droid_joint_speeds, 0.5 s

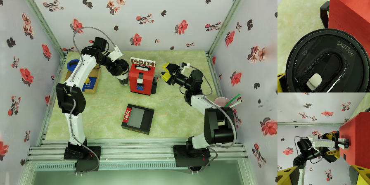R joints 3 84 40 45 -49 89, 388 -152 265, 60 80 1, 2 0 -100, 60. L joints -14 118 114 -57 25 38, 468 109 199, 30 -52 -80, -86 -51 1, 89. Camera -158 -15 985, 49 0 -87, -1 -100 -1

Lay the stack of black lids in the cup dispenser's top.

[0.00, 0.00, 0.00, 0.00, 0.00, 0.00, 0.35, -0.01, 0.01, -0.01, 0.03, 0.00, -0.01, 0.07]
